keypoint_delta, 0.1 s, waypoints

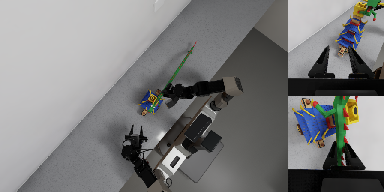R 110 1024 190, -75 65 11, -46 -63 62, 19. L -45 1023 -11, 6 34 94, 100 -2 -5, 45. Camera 1303, 0 99 17, 100 0 0

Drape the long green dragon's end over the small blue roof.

R498502502492488511509512487 L501500500494501501503501500
